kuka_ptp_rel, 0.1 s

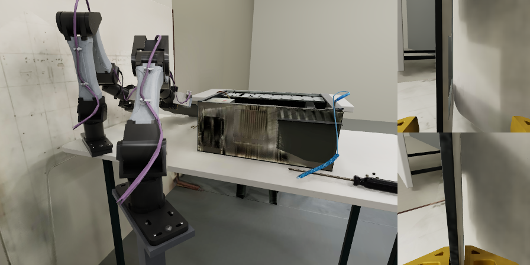R joints 61 146 118 -4 20 103, 382 331 96, 69 52 -50, -41 -29 -86, 4. L joints 59 83 28 14 37 105, 256 467 94, 82 21 -53, -45 -33 -83, 56. Camera -134 -599 289, 54 78 -30, 82 -57 0

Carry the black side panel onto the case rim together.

R: GRIP(0.0)
L: PTP_REL {A1 -0.11, A2 0.97, A3 0.23, A4 1.00, A5 0.03, A6 -0.26}
L: GRIP(57.2)
